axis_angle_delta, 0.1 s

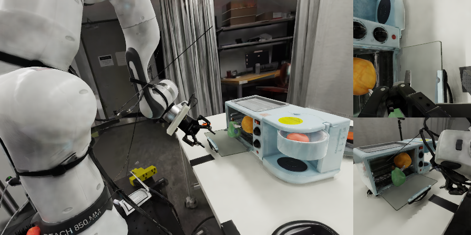R 467 164 98, 50 -57 -65, -65 26 -72, 73. Camera 98 -332 433, 40 86 -32, 87 -47 -17

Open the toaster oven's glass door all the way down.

position: -1.6 0.7 3.3; rotation: -0.26 0.96 0.05 1.5; gripper: 8.9
